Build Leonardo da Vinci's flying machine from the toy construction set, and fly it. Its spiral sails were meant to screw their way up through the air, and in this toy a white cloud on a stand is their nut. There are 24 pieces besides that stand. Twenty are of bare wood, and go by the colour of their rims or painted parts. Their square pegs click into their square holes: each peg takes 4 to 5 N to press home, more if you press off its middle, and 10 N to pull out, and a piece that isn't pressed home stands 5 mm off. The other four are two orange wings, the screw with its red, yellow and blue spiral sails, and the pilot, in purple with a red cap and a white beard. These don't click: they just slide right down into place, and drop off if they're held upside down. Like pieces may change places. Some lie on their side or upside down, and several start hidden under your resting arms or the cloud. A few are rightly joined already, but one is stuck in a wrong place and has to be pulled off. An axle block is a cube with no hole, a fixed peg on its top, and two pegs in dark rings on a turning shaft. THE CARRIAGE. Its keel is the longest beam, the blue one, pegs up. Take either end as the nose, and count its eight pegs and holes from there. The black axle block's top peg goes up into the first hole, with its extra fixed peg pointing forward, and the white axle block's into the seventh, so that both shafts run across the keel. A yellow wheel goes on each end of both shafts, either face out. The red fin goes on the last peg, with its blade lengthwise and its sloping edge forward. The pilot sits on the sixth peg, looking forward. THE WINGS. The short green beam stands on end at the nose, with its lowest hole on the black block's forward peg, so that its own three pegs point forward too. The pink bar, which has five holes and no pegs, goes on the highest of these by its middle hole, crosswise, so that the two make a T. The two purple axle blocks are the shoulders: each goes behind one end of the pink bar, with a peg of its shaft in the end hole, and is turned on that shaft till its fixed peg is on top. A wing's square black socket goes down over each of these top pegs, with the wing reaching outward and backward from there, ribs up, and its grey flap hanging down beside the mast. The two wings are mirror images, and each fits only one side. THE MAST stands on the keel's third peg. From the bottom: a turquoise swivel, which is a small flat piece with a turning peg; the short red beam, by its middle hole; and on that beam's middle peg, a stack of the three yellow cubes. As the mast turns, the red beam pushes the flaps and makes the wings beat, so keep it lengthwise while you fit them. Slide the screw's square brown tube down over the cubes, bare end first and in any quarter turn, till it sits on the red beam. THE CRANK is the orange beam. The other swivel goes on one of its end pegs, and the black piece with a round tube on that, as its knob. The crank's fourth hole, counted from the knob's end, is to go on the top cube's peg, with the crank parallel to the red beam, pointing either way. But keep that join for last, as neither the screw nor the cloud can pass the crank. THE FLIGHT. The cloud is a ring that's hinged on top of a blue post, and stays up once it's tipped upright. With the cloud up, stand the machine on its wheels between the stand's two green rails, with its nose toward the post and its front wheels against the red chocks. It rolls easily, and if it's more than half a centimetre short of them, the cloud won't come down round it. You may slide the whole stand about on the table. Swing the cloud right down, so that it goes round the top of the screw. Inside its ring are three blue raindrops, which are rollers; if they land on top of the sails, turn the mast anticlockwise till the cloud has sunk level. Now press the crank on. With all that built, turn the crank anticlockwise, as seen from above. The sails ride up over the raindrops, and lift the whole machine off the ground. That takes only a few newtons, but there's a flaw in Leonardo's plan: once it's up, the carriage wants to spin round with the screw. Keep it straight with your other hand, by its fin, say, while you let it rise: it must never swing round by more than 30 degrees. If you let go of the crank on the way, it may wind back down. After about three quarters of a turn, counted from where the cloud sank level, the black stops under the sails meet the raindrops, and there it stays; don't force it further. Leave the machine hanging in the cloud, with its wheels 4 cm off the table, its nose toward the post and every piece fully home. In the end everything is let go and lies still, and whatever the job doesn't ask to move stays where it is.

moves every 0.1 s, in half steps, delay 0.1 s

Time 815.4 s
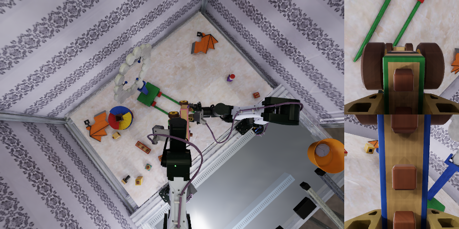C583 R510700275400507496494454589031 L502672260500586550490450586031

R501494493 L501496493494508492490
R501494493 L502496491494508495490
R501494493 L504496493495506496490
R499472486503494513490 L508502494495504496490
R498450480505492519490 L512508495494506495490
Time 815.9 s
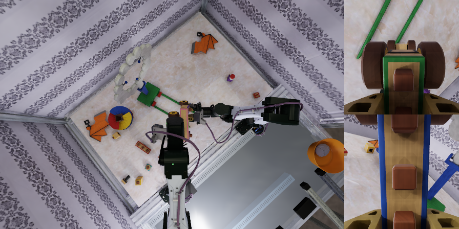C583 R510700275400507496494455589031 L502672260504587548492452587031

R498428475505488528490 L515512494491506492490
R497408469506486536490 L519518495489508491490
R497400469506486539490 L525530498486508488490
R497392466507484542490 L534542500483510486490
R497392466507484542490 L541550501483512483490
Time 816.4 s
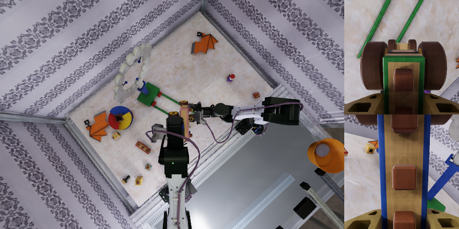C583 R510700275400507496493455589031 L502673260505588548492453588031

R497392466507484542490 L547558500480514480490
R497390466508484543490 L547556500480514480490
R497388466508484543490 L545554499481514482490
R497388466507484545490 L532532496489510488490
R496388465507484545490 L519510493495506493490
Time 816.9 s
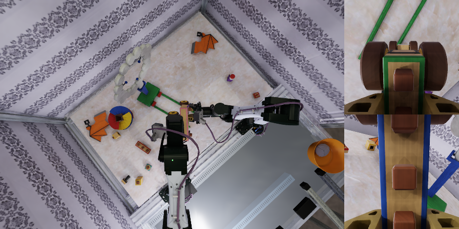C583 R510701275400509496493455589031 L502674260505589546491454589031

R496408471506488536490 L516504493497506495490
R498422475506490531490 L515502492497506495490
R498436477504490527490 L513498490498504496490
R498436477505492525490 L515498492498504496490
R498446480505492522490 L512496492
R499454483505494519490 L511494491500504497490
R497460485504494517490 L511492491
R499466486503496515490 L508490491
R499470489503496513490 L508490491501502498490
R499476489502496510490 L506488490
R499482492502498507490 L506486490
R499484492502498507490 L505486491
R499484492502498507490 L506486490
R499484492502498507490 L506486490
R499484492502498507490 L506486490
R499484492502498507490 L506486490
R499484492502498507490 L506486490
R499484492502498507490 L505486491
R499484492502498507490 L505490491
R500486494502498507490 L506492492
R500490494 L505494494
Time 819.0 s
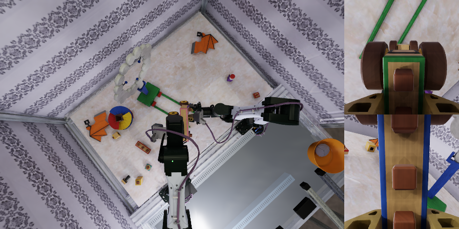C583 R510701274400508496493455589031 L502673260505589546491455589031

R501490496 L504494495
R501490496 L505496497
R500492497 L505496497
R500492497 L505496497
R500492497 L505496497
R500492497 L505496497
R500492497 L505496497
R500492497 L505496497
R500494497 L504498498
R500496497
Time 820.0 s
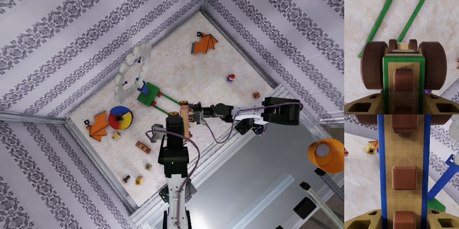C583 R510699274400506496494454589031 L502672260505588547492453588031

L503504497
L501504498
L501504498
L501504498
L501504498
L501504498
R499472492502496510490 L507510501497502497490
R500448484503492521490 L512516502494504495490
R498422477504490529490 L516522503491506492490
R498398472506486539490 L520528504488508490490
R498402472505486538490 L529548506483510486490
R498408475504486535490 L536566510480512483490
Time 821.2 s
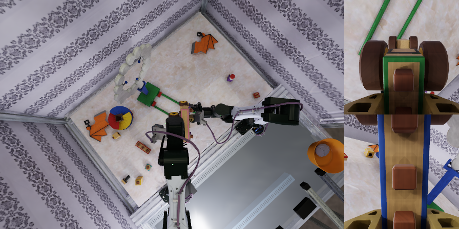C583 R510698274400504495494454588031 L503671259507588547492453588031

R498412477504488532490 L543580510475512479490
R498412477504488532490 L551592511471514478490
R498412477504488532490 L552590515470514483490
R498410475503486534490 L556586518470514486490
R496404473503486537490 L550578518470514483490
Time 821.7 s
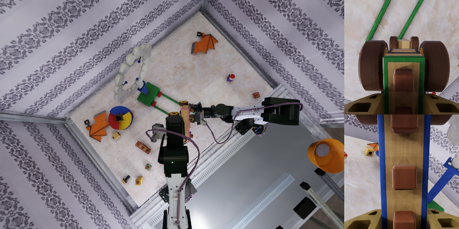C583 R510699274400506497495454589031 L503673260507589545492455589031

R495398472506484539490 L548570514471516481490
R495394472508484540490 L545568509475516477490
R495394472511484540490 L543570505478516474490
R494394469511484540490 L543572499479516472490
R494394469511484540490 L545574496482514472490
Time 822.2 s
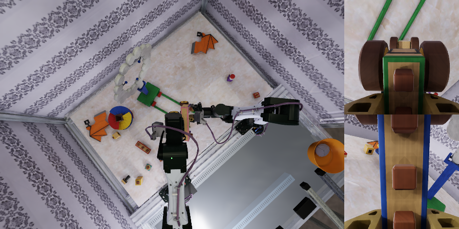C583 R510700274400506497495456590031 L502673261509590543493457590031

R493394471511484540490 L546576492482512475490
R494390469509484542490 L549572489484510476490
R493386471508482543490 L550572490483508480490
R494386469507482542490 L552572491482506485490
R495386472504484542490 L554570495479506488490
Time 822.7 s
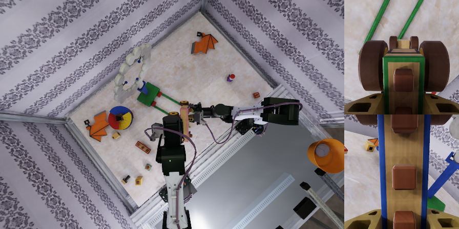C583 R510701274400508497494454588031 L502675260511588547492454588031

R495386472504484542490 L555568499476506491490
R495386472504484542490 L556568505474508491490
R495386472504484542490 L556564508472510490490
R495386472504484542490 L552564507473512482490
R495388472504484542490 L547566506474514478490
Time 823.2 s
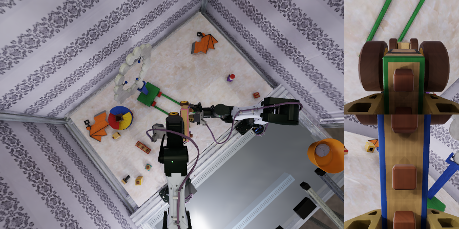C583 R510700274400507497494454589031 L503674260507589546493454589031

R495388472507484542490 L530544502482508485490
R495388472507484542490 L514522502491504492490
R495390472505484541490 L514520502491504492490
R495414478506488531490 L512520502492504494490
R496434483504490524490 L509518502494502495490
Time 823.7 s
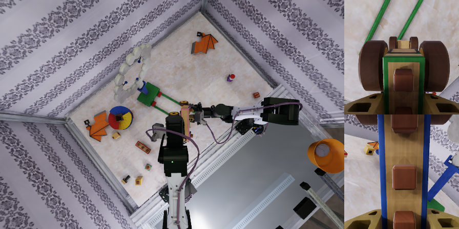C583 R510699274400505497495454589031 L503673260508588546493454589031

R496450486503492518490 L506516502495500496490
R496450486501492517490 L506516502494500498490
R496460489503492513490 L504512501
R496468492502494510490 L502510501496500499490
R497476495502494507490 L502508501
R497484495502496504490 L499508502497498500490
R497488497502496501490 L497506500
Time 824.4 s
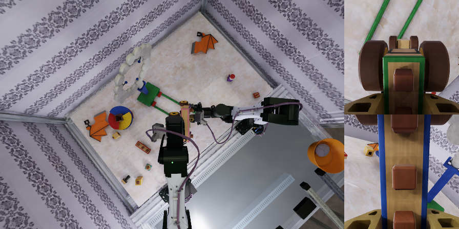C583 R510699274400504496495454589031 L503672260508588546493454589031

R497496500500498500490 L496506502
R497502500500498497490 L494504500499498502490
R497504500 L494502500
R497504500 L494504500
R497504500 L494504500
R499504502 L494504500
R497504500 L494504500
R497504500 L494504500
R497504500 L494504500
R497504500 L494504500
R497504500 L494504500
R497504500 L494504500
R497504500 L496504502
R497504500 L496504502
R497504500 L496504502
R497504500 L496504502
R497504500 L496504502
R499516504499500492490 L494500500500496503490
R500524506499502489490 L492496501
R501532508499502486490 L490494499
R502536510499504483490 L490494499502496504490
R504542511498504480490 L489492501503496505490
R507550514497506479490 L487490500503496505490
R508554515498506477490 L487488500505496504490
R510560516498508475490 L487486500505496504490
R510560516498508475490 L487486500505496504490
R510558516498508475490 L487486500505496504490
R510558516498508475490 L487486500505496504490
R510558516498508475490 L487486500505496504490
R510560516498508475490 L487486500505496504490
R510558516498508475490 L487486500505496504490
R510558516498508475490 L487486500505496504490
R510558516496508476490 L488486498505496504490
R510558516496508476490 L488486498505496504490
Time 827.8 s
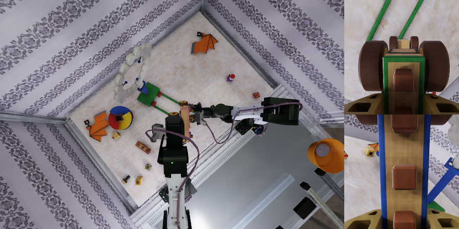C583 R510699274400505496494454589031 L502672259508588546493454589031

R510558516496508476490 L488486498505496504490
R510548513498506480490 L490490499505496504490
R507538511499504483490 L492492501
R505532509499504486490 L494494500503498503490
R505526507499502489490 L496496502
R505520507499502492490 L496498502
R503514505500502494490 L497500503502498501490
R502508504 L497502503
R502504501500500497490 L500504503
R502504501 L500504503
R502504501 L500504503
R502504501 L499504504
R502504501 L500504503
R502504501 L499504504
R502504501 L499504504
R502504501 L499504504
R502504501 L500504503
R502504501 L500504503
R502504501 L499504504
R502504501 L499502504
R502504501 L500502503
R502504501 L500502503
R502504501 L499502504
R502504501 L499504504
R502504501 L500502503
R502504501 L500502503
R502504501 L499504504
R500504503 L499502504500498500535
R500504503 L500502503500498500535
R500504503 L500502503500500500529
R500500516497510500490 L519506495498506493500
R499500517496510499490 L524506496496506492500
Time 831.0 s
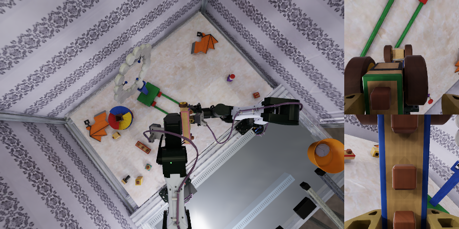C583 R510699272401506491489453588031 L499672260502588548492453588065

R499500517496510499490 L525506495496506492500
R499500517496510499490 L525506495498506490500
R499500517496510499490 L523490488498506490500
R499500517496510499490 L522474480498506490500
R499500517497510500490 L503474456494512498500
R499502517497510500490 L486478433492516504500
R499506517497510497490 L493490437492518504500
R499500517491512489490 L494514430488524505500
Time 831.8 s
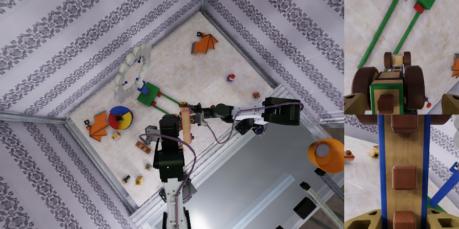C583 R510698272401505491490453588031 L492667257496587550493450586065

R497494519484514482490 L495544428481528507500
R493486520478516476490 L485566427477530509500
R488482524475518474490 L483570436478532510500
R487496525472520468490 L484566445481534510500
R490512528471522463490 L486562452485534511500
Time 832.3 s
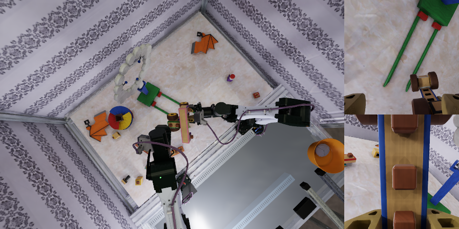C583 R509693272401513492487461591031 L483677245489591541505459591065

R490526534471524460490 L483564457487534510500
R490530536472526461490 L484566460485534508500
R491528539474528463490 L484566463486534507500
R492528538474528465490 L486568467486536507500
R492528535476530467490 L486572467485536506500
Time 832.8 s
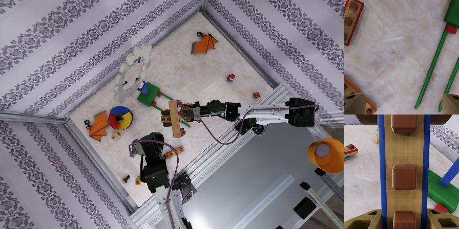C583 R507695274406533495487477596031 L473690237482593533518470594065

R493530533476528467490 L488568471486536504500
R493536530477528465490 L487570476486536504500
R491542529478528464490 L487572476486536504500
R492552525480528462490 L490572478485536503500
R494560526481530460490 L488574480486538501500
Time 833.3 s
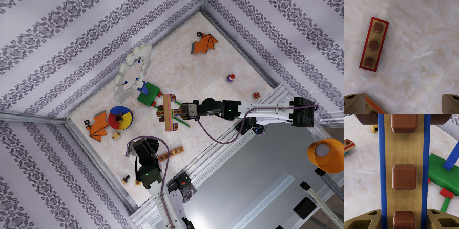C583 R506695276412547498492491599031 L463703229477594524531483594065

R497562529482532459490 L487580484484538500500
R497558526482530462490 L489584485481538497500
R498558524481532458490 L491590489480540496500
R499560523482536453490 L492594491481540495500
R499564523481538448490 L500584494485536493500
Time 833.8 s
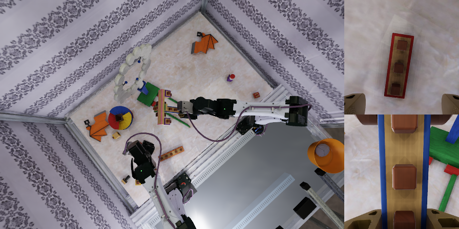C583 R505700278421562501502502600031 L455715225474595518544495590065

R506570521484540445490 L507574501488532490500
R511578517485540443490 L518548507493526489500
R520582517488542440490 L526534509497520487500
R524584515489542439490 L533526504497516485500
R526582516493542437490 L537526502497514482500
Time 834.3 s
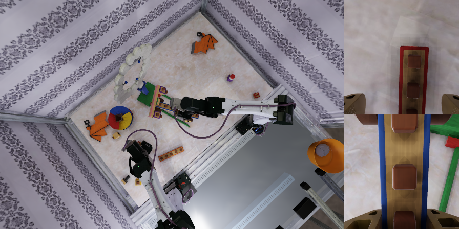C583 R502706279442581504523512597031 L450722225472595516553502585065

R530580517496542436490 L540526499497512482500
R536578517500542438490 L541528498495510481500
R541570516502534447490 L541528498495510481500
R545566514506526455490 L541528498495510481500
R545562514508520462490 L541528498495510481500
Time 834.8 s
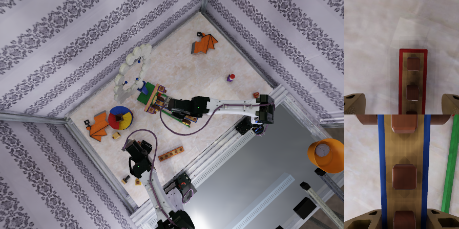C583 R501712279460592506540512591031 L450722225471594516554502584065

R537560515509516468490 L541528498495510481500
R530556514510514472490 L541528498495510481500
R527556515511512475490 L541528498495510481500
R527554515512510476490 L541524498497510482500
R525552513511508478490 L535518498499508483500
